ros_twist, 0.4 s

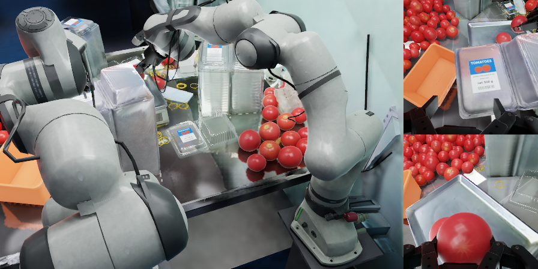R 717 133 189, 27 64 -72, 82 -54 -18, 67. L 353 350 390, 49 0 -87, -1 -100 -1, 88. Camera -538 251 1007, 70 -22 -68, -31 -95 0

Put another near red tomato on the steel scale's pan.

right_twist: {linear: {x: 0.102, y: 0.071, z: -0.058}, angular: {x: 0.13, y: 0.01, z: -0.12}}
right_gripper: {position: 0.027}
left_twist: {linear: {x: 0.000, y: 0.000, z: 0.000}, angular: {x: 0.00, y: 0.00, z: 0.00}}
left_gripper: {position: 0.088}
